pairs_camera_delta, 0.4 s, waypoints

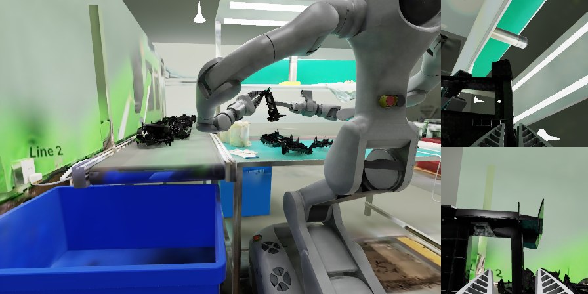R 276 -244 1183, -99 -16 2, 6 -29 96, 39. L 199 -264 1088, 63 -51 59, -47 -85 -24, 10. Camera 242, 0 -98 -19

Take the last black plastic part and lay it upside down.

R: position x=-20 y=-3 z=+1 rotation rx=+0.0 ry=+0.0 rz=-0.4 grip=-39 | L: position x=+0 y=+0 z=+0 rotation rx=+0.0 ry=-0.1 rz=+0.0 grip=-10
